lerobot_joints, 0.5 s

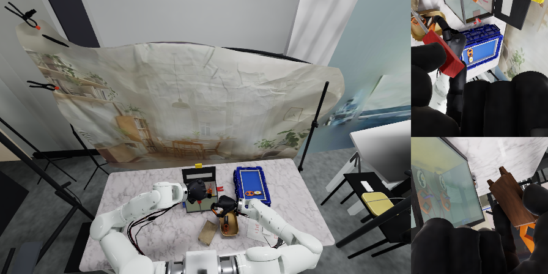R joints -67 -29 37 -99 -27 -38 -9, 348 -95 201, -48 68 -55, -79 -61 -8, 24, tips -14 -138 197, -4 -166 189, -30 -137 94, -13 -136 82, 2 -128 80. L joints 16 -46 -41 -129 17 -19 -57, 327 -4 456, 6 4 -100, 52 -85 0, 15, tips -26 154 183, -18 166 177, -29 139 86, -18 136 76, 1 131 70. Camera -122 -17 1337, 70 -4 -71, -8 -100 -2
{"right_j1.pos": -67.0, "right_j2.pos": -28.9, "right_j3.pos": 37.1, "right_j4.pos": -98.9, "right_j5.pos": -26.7, "right_j6.pos": -37.6, "right_j7.pos": -8.9, "right_grip.pos": 27, "right_thumb_x.pos": -14.4, "right_thumb_y.pos": -138.5, "right_thumb_z.pos": 196.9, "right_index_x.pos": -3.8, "right_index_y.pos": -165.6, "right_index_z.pos": 189.2, "right_middle_x.pos": -29.7, "right_middle_y.pos": -137.2, "right_middle_z.pos": 94.3, "right_ring_x.pos": -13.3, "right_ring_y.pos": -136.3, "right_ring_z.pos": 82.4, "right_little_x.pos": 1.9, "right_little_y.pos": -128.2, "right_little_z.pos": 80.2, "left_j1.pos": 15.8, "left_j2.pos": -46.2, "left_j3.pos": -40.6, "left_j4.pos": -128.7, "left_j5.pos": 17.2, "left_j6.pos": -19.4, "left_j7.pos": -56.5, "left_grip.pos": 16, "left_thumb_x.pos": -26.4, "left_thumb_y.pos": 154.0, "left_thumb_z.pos": 182.9, "left_index_x.pos": -17.7, "left_index_y.pos": 166.0, "left_index_z.pos": 176.7, "left_middle_x.pos": -29.0, "left_middle_y.pos": 139.1, "left_middle_z.pos": 85.7, "left_ring_x.pos": -18.0, "left_ring_y.pos": 136.3, "left_ring_z.pos": 75.9, "left_little_x.pos": 0.8, "left_little_y.pos": 130.6, "left_little_z.pos": 69.6}

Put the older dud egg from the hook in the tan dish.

{"right_j1.pos": -61.4, "right_j2.pos": -29.4, "right_j3.pos": 37.7, "right_j4.pos": -96.6, "right_j5.pos": -63.5, "right_j6.pos": -46.6, "right_j7.pos": -18.4, "right_grip.pos": 0, "right_thumb_x.pos": -14.4, "right_thumb_y.pos": -138.5, "right_thumb_z.pos": 196.9, "right_index_x.pos": -3.8, "right_index_y.pos": -165.7, "right_index_z.pos": 189.2, "right_middle_x.pos": -29.7, "right_middle_y.pos": -137.2, "right_middle_z.pos": 94.2, "right_ring_x.pos": -13.3, "right_ring_y.pos": -136.3, "right_ring_z.pos": 82.4, "right_little_x.pos": 1.9, "right_little_y.pos": -128.3, "right_little_z.pos": 80.1, "left_j1.pos": 15.9, "left_j2.pos": -46.0, "left_j3.pos": -40.7, "left_j4.pos": -128.9, "left_j5.pos": 17.1, "left_j6.pos": -19.4, "left_j7.pos": -56.5, "left_grip.pos": 0, "left_thumb_x.pos": -26.7, "left_thumb_y.pos": 154.1, "left_thumb_z.pos": 182.9, "left_index_x.pos": -18.1, "left_index_y.pos": 166.6, "left_index_z.pos": 177.1, "left_middle_x.pos": -29.0, "left_middle_y.pos": 139.1, "left_middle_z.pos": 85.7, "left_ring_x.pos": -18.0, "left_ring_y.pos": 136.3, "left_ring_z.pos": 75.9, "left_little_x.pos": 0.9, "left_little_y.pos": 130.5, "left_little_z.pos": 69.7}
